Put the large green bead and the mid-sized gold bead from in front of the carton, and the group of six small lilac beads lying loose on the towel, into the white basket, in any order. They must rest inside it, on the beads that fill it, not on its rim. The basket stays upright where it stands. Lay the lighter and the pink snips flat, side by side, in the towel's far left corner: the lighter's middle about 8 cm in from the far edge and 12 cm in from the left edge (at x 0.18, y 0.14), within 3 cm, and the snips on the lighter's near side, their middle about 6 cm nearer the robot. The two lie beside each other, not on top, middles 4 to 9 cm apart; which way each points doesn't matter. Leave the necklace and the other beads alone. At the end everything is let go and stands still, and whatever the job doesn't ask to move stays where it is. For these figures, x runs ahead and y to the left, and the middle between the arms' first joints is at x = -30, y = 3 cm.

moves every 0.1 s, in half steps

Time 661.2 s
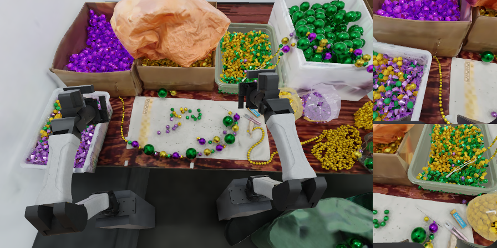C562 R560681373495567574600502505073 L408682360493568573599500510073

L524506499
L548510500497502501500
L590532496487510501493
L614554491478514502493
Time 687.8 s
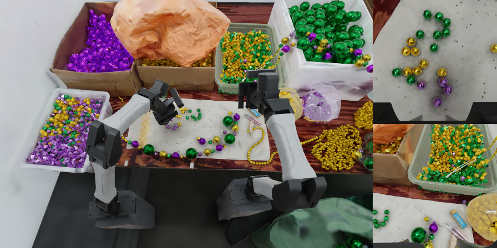C562 R560681373495567574600502505073 L471723372534592517542501409035

L497524486494498504500
L496522488494498504500
L498516490
L497508497
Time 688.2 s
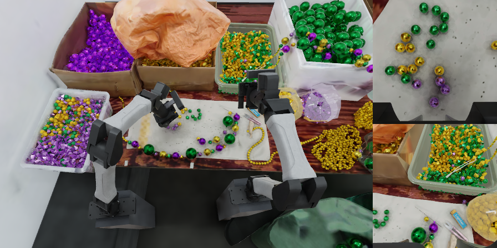C562 R560681373495567574600502505073 L471725371533593514543499410035

hold
hold
hold
L504516502
L509534504
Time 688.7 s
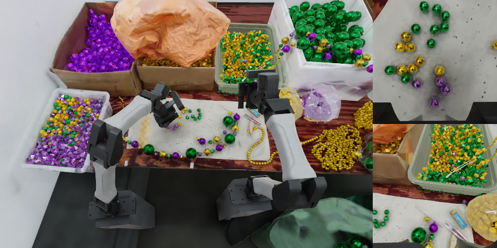C562 R560681373495567574600502505073 L471727371532593515543499410035

L511548505
L515554506
L515542506
L511530509
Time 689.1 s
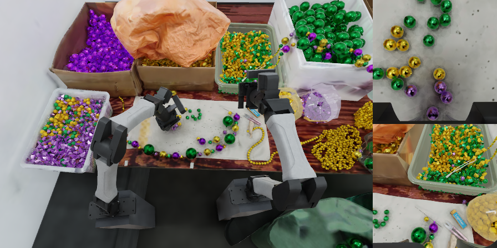C562 R560681373495567574600502505073 L472734370531594513543498410035

L509512510
L507504509
L505500504
hold
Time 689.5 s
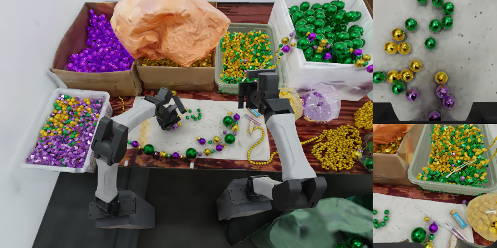C562 R560681373495567574600502505073 L473735371532593515543499410035

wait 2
L503504499
L501506498
L500506500500500500465
L500504500500500500465
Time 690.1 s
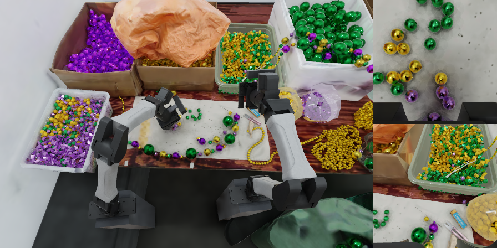C562 R560681373495567574600502505073 L473736371532593515543500410019

L500502500500500500477
L500502500500500500485
L500502500500500500485
L500502500500500500485
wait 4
L500478500
L498456499
L480412502499490502490
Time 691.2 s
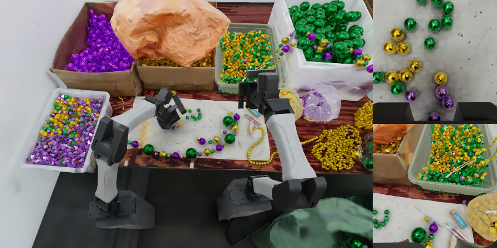C562 R560681373495567574600502505073 L473735371532594514543499410015

L464370509500480500490
L430340518503464499490
L394326521505452498490
L360334520505438498490
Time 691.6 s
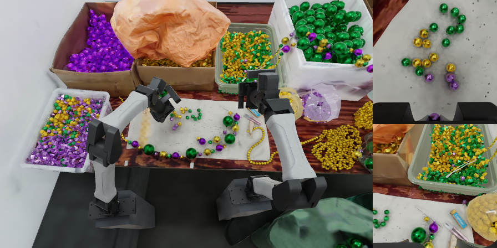C562 R560681373495567574600502505073 L464719375530594519557498418015

L344350516504432500490
L340374510500428500490
L342390506499426502490
L338404504500426500490
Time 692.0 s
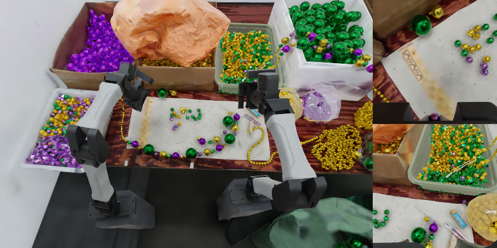C562 R560681373495567574600502505073 L439704381520594529583499445015

L336410504500424500490
L332422504502426501490
L332434508502428501490
L334470509498434499490
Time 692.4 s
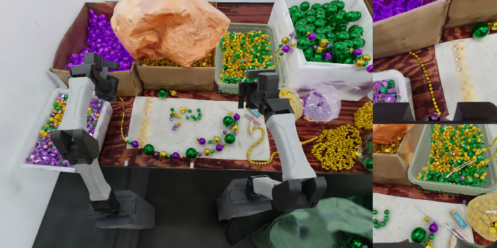C562 R560681373495567574600502505073 L412693385507592538598501481015

L334502509494440500490
L351540503492452499490
L367556503494462500490
L410564504498478499490
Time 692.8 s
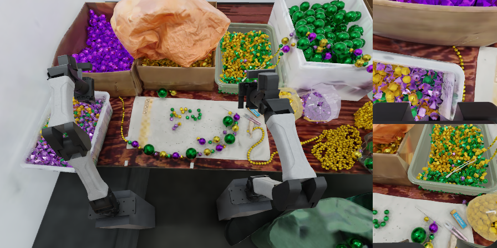C562 R560681373495567574600502505073 L387700386498594534600500508015

L442570510503490499490
L472556510
L487536516508502501490
L490508520512502503490
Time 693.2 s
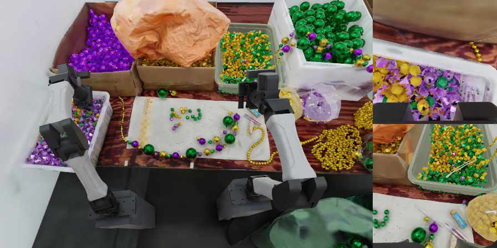C562 R560681373495567574600502505073 L382712385496595530599500512015

L492492518512502503490
L493484512510502502515
L492480508508502501515
L495482502506502500515
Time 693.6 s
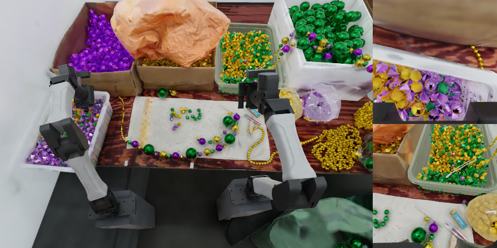C562 R560681373495567574600502505073 L382712387496594533599500512032

L496482500
L497482501
L500484500
L500484500
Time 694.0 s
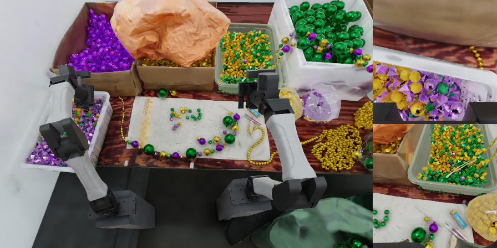C562 R560681373495567574600502505073 L382712387496594533599500510030

L500484500
L500484500
L498486499
L498492499
